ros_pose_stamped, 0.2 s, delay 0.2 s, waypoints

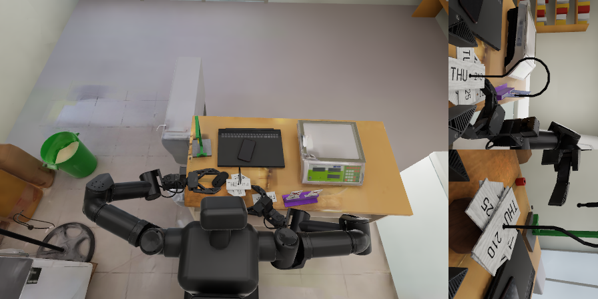R 306 -97 26, 67 68 -30, 72 -70 1, 103. L 321 16 128, 11 -98 -14, -99 -11 0, 77. Camera -115 -23 1255, 48 2 -88, 4 -100 0
right_pose: {position: {x: 0.3065, y: -0.0970, z: 0.0265}, orientation: {x: -0.742, y: -0.315, z: -0.547, w: 0.227}}
right_gripper: {position: 0.1030}
left_pose: {position: {x: 0.3212, y: 0.0164, z: 0.1276}, orientation: {x: 0.561, y: -0.503, z: 0.490, w: 0.438}}
left_gripper: {position: 0.0775}

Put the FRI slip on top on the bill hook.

right_pose: {position: {x: 0.2775, y: -0.1693, z: 0.0584}, orientation: {x: -0.757, y: -0.422, z: -0.458, w: 0.198}}
right_gripper: {position: 0.0760}
left_pose: {position: {x: 0.3210, y: 0.0178, z: 0.1284}, orientation: {x: 0.560, y: -0.506, z: 0.488, w: 0.438}}
left_gripper: {position: 0.0781}
